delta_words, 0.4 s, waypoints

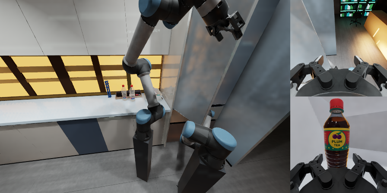R 503 563 1067, -57 0 82, 82 0 57, 85. L 379 -43 468, 76 65 3, 4 0 -100, 85. Camera 666, 0 49 87, 100 0 0

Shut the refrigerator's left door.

R right 106 up 8 near 127 ccw 10 open 1 L tipaway 0 close 1
